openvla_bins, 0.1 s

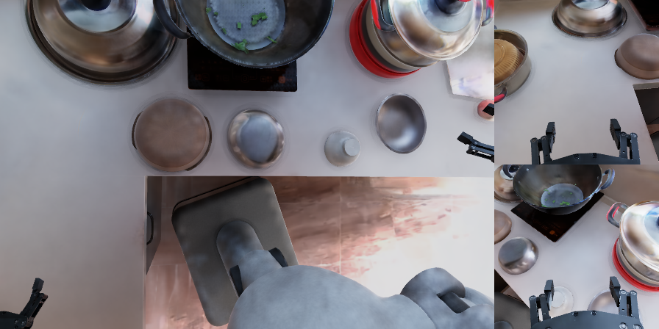R 420 -71 510, -66 -60 45, 72 -68 14, 70. L -401 212 485, -8 -82 57, 98 4 19, 70. Camera 766, 19 0 -98

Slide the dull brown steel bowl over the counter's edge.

128 128 128 128 128 128 255 128 123 129 131 129 127 255
